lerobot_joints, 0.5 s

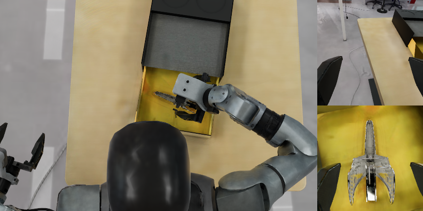R joints -45 -55 41 -25 40 55 25, 248 -74 57, 23 51 -83, 91 -41 0, 81. L joints 12 17 78 -41 -24 51 -81, 153 285 187, 91 -33 -26, -32 -94 8, 82. Camera 29 0 1027, 20 -1 -98, -4 -100 0
{"right_j1.pos": -44.8, "right_j2.pos": -54.9, "right_j3.pos": 40.9, "right_j4.pos": -24.7, "right_j5.pos": 40.2, "right_j6.pos": 55.1, "right_j7.pos": 24.5, "right_grip.pos": 99, "left_j1.pos": 12.2, "left_j2.pos": 16.9, "left_j3.pos": 78.2, "left_j4.pos": -40.8, "left_j5.pos": -23.6, "left_j6.pos": 51.0, "left_j7.pos": -81.4, "left_grip.pos": 100}

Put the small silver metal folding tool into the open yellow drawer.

{"right_j1.pos": -45.2, "right_j2.pos": -60.8, "right_j3.pos": 34.3, "right_j4.pos": -30.7, "right_j5.pos": 47.1, "right_j6.pos": 59.5, "right_j7.pos": 26.0, "right_grip.pos": 100, "left_j1.pos": 12.2, "left_j2.pos": 16.9, "left_j3.pos": 78.2, "left_j4.pos": -40.8, "left_j5.pos": -23.6, "left_j6.pos": 51.0, "left_j7.pos": -81.4, "left_grip.pos": 100}
